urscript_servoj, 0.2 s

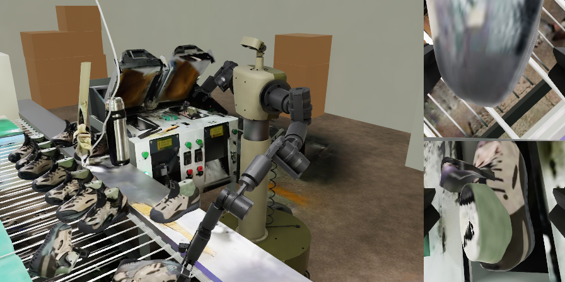R joints 50 -63 27 -108 68 106 21, 44 -855 257, 50 -42 -75, -86 -17 -48, 77. L joints 9 40 43 -30 22 -49 -111, 601 653 21, 39 -15 -91, -43 -90 -3, 76. Camera 863 1675 897, -32 -88 -34, -94 34 0
servoj([0.8784, -1.1011, 0.4630, -1.8868, 1.1923, 1.8576, 0.3667]) # right
rq_move(1) # right
servoj([0.1588, 0.6975, 0.7427, -0.5206, 0.3763, -0.8506, -1.9377]) # left
rq_move(5) # left

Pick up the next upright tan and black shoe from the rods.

rq_move(0) # right
servoj([0.1691, 0.7164, 0.7468, -0.4894, 0.3595, -0.8638, -1.9331]) # left
rq_move(0) # left
